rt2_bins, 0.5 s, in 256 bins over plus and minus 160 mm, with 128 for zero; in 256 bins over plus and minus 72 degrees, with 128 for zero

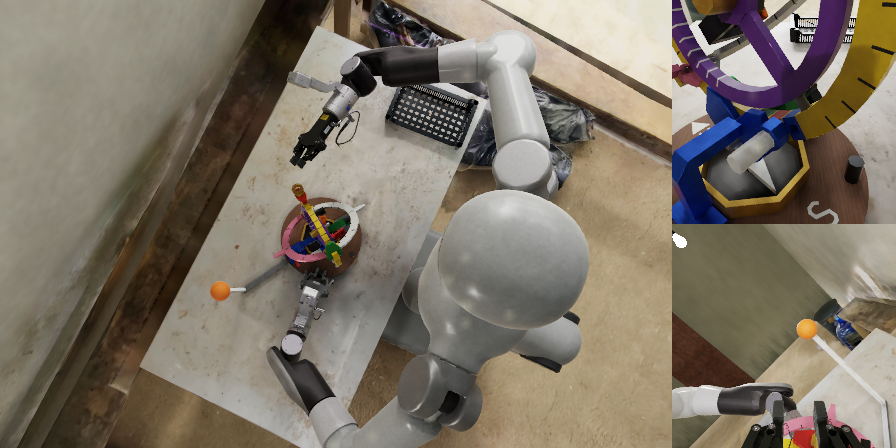R 462 -105 369, 18 98 2, 69 -11 -71, 23. L 315 116 45, 8 -86 -50, -100 -9 1, 16. Camera 256 127 1434, 6 -12 -99, -91 -42 0

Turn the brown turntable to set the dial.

0 128 128 128 128 128 128 168 136 131 128 128 128 117 255
